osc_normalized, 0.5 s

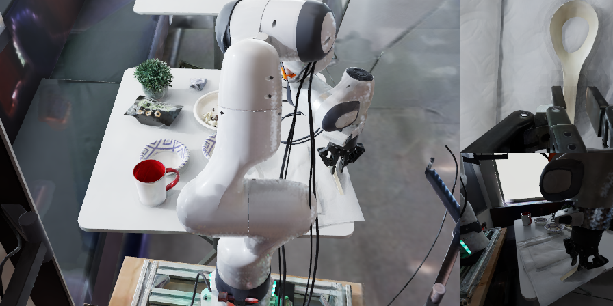R 454 -234 37, 0 0 -100, 28 -96 0, 23. Camera -565 -30 1063, 71 8 -70, 13 -99 1

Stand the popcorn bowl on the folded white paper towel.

[0.051, 0.122, 0.127, 0.134, -0.009, 0.495, 0.46]
